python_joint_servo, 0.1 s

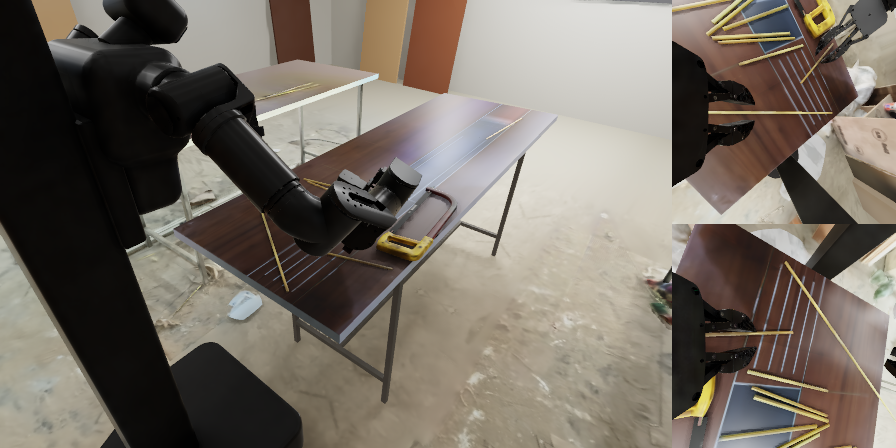R joints -12 -55 22 -92 9 -7 81, 355 -299 40, -12 43 -89, 96 28 1, 27. L joints -44 38 -64 -118 -13 35 -83, 318 16 113, -24 -37 -90, -84 54 0, 30. Camera -363 -824 714, 65 52 -56, 63 -78 0
right.servo_j([-0.203, -0.967, 0.388, -1.606, 0.157, -0.115, 1.416])
right.gripper.move(0.027)
left.servo_j([-0.772, 0.667, -1.113, -2.063, -0.227, 0.617, -1.444])
left.gripper.move(0.030)

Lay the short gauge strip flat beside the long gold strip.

right.servo_j([-0.198, -0.975, 0.392, -1.587, 0.160, -0.149, 1.411])
right.gripper.move(0.028)
